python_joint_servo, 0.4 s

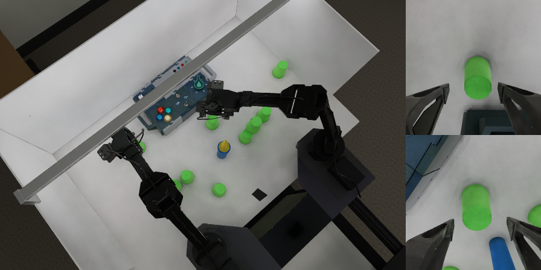R joints 31 30 1 -1 60 79, 388 -57 107, -1 -1 -100, -72 -69 2, 69. L joints -2 39 -16 0 69 -91, 507 283 102, -2 -1 -100, 100 0 -2, 69. Camera 120 227 1275, 19 -16 -97, -64 -77 0
right.servo_j([0.542, 0.521, 0.021, -0.025, 1.041, 1.381])
right.gripper.move(0.069)
left.servo_j([-0.029, 0.678, -0.285, -0.003, 1.197, -1.596])
left.gripper.move(0.069)

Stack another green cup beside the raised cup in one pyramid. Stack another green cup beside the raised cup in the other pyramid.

right.servo_j([0.550, 0.512, 0.019, -0.028, 1.036, 1.375])
right.gripper.move(0.070)
left.servo_j([-0.027, 0.665, -0.293, -0.005, 1.188, -1.593])
left.gripper.move(0.070)
